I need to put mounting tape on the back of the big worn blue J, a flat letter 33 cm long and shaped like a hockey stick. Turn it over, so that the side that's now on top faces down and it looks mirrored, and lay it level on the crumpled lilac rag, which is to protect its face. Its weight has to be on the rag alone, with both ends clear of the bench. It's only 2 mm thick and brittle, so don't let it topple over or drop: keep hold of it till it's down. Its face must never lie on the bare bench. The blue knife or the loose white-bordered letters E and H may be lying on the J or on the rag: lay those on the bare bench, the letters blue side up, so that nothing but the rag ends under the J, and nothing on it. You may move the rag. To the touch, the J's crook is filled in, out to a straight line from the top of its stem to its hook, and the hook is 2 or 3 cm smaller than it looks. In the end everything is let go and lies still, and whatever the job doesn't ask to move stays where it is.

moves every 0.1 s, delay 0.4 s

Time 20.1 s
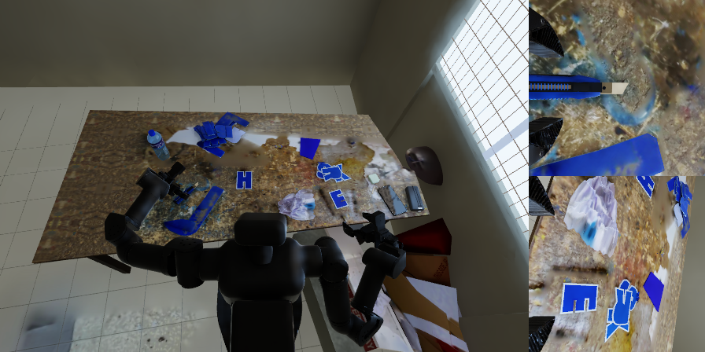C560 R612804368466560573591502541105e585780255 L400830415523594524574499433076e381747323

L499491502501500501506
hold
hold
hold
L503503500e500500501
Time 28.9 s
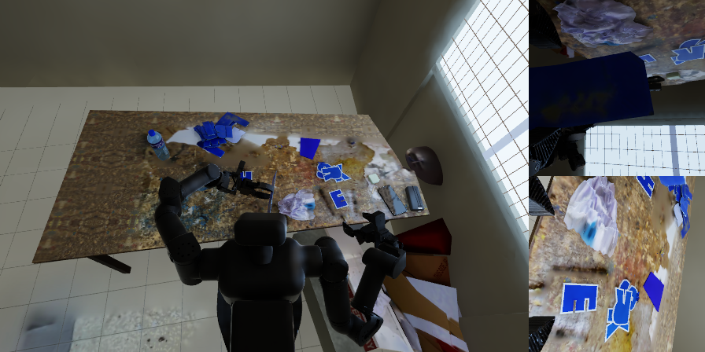C560 R612804368466560573591502541105e585780255 L522802398597517483516401493087e416751359

L507499500498499496500
L507499501498499497500
L506498501499499496500
L506499500499499496500
L506499501499499497500
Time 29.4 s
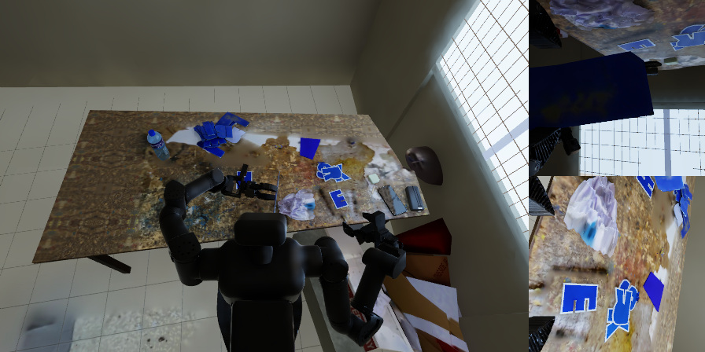C560 R612804368466560573591502541105e585780255 L528802398599506485505400498087e419755359

L505499501499499497500
L503499501
hold
hold
hold
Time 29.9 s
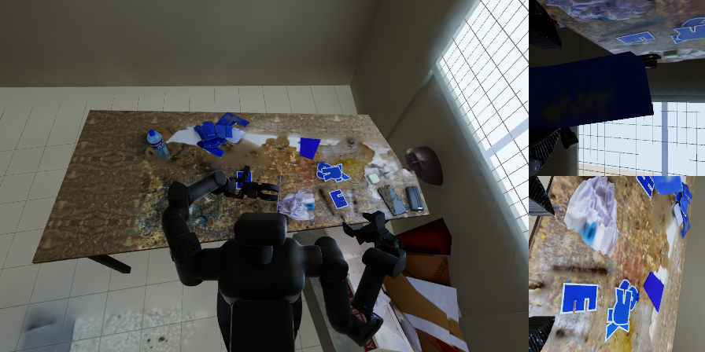C560 R612804368466560573591502541105e585780256 L530801398599500486500400499087e422757359

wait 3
R498501503500500502500e500501502
R491503510501499506500e502504507
R481506521503498512500e504509514
R472509531503498518500e505513521
R462511539503497523500e507515529
R452509545502495526500e508516536
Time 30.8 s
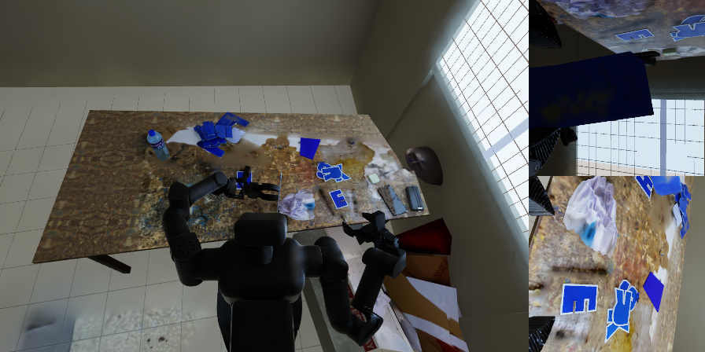C560 R611804369464559573591504542105e585781257 L531801398599499486499400500087e422758359

R444508548500493529500e510517542
R436504549498491530500e511515548
R430502547494488530500e511512552
R425499542491486529500e511509556
R425496537489485527500e511504557
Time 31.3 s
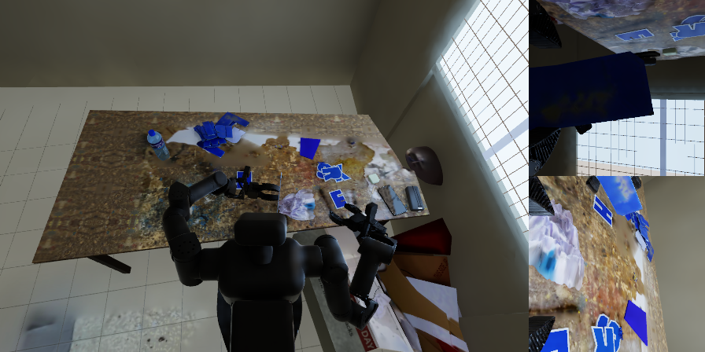C560 R589809389438534571578540548105e589787272 L531801398599499486499400500087e422758359

R427495529486484524500e510500557
R433494521484483520500e510495557
R441494514483483517500e510490555
R451495509482484513500e510486552
R461497505481485509500e510483549
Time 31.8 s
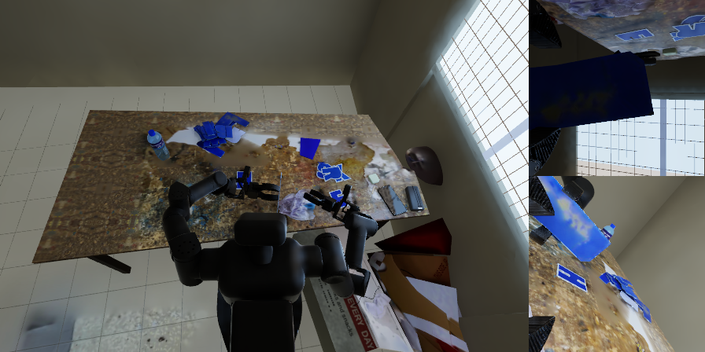C560 R552808407413506550534580550105e594791298 L531801398599499486499400500087e422758359

R473497503482487506500e509480544
R483498502483489503500e508479539
R491497502485492501500e508479533
R498497503487494500500e507480528
R503498503489495500500e506482524
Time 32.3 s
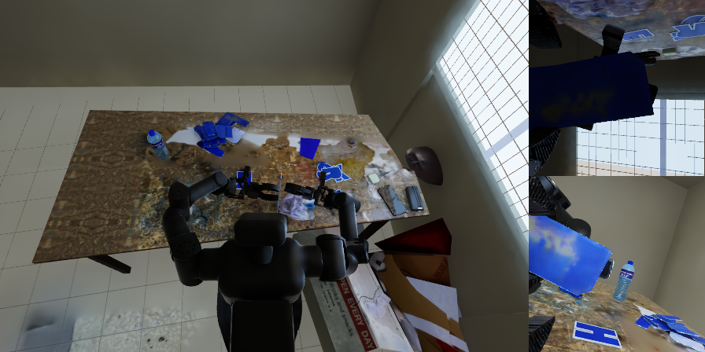C560 R530804410404496526504596528105e598786321 L531801398599499486499400500087e422758359

R504498504491497499500e504484519
R505498503494498499500e504488513
R504499502496499499500e502493507
R502500501e501497503
hold
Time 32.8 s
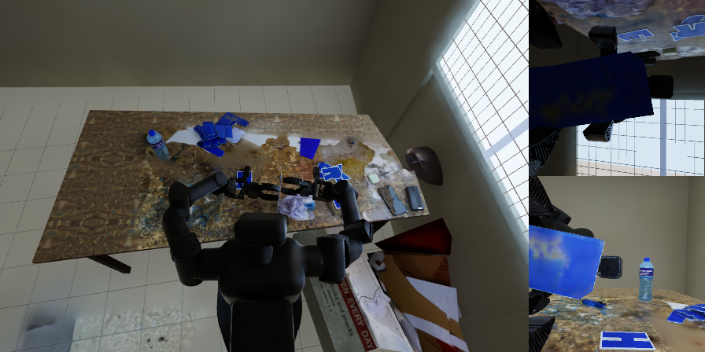C560 R526802411401498515499600504105e601777335 L531801398599499486499400500087e422758359

hold
hold
hold
hold
hold
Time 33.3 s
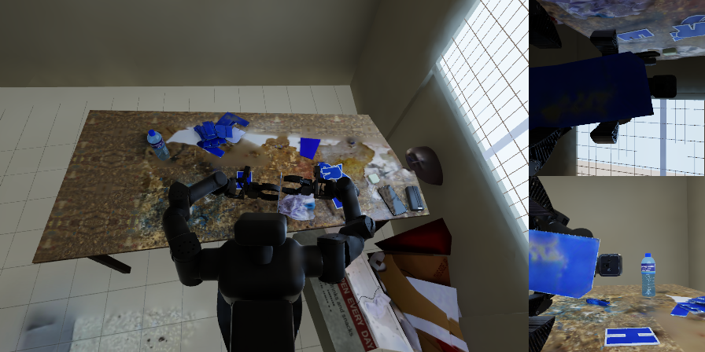C560 R527802412401500514500600499105e602774338 L531801398599499486499400500087e422758359

hold
R498499500500500500487
R497499500500500500487
R496500500500500500489
R495500500500500500495e504495502
R495500500500499500460e506493502
R498504498500499498460
R498501499500500500464
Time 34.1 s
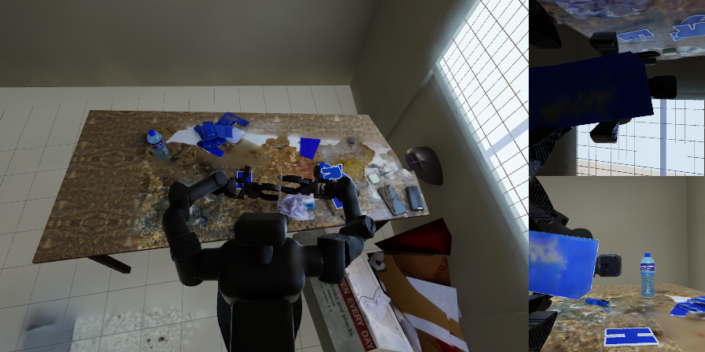C560 R527802412401500514500600499096e602774338 L531801398599499486499400500087e422758359

R499500499500500500481
R499499499500499500480
R499499499500499500480
hold
hold
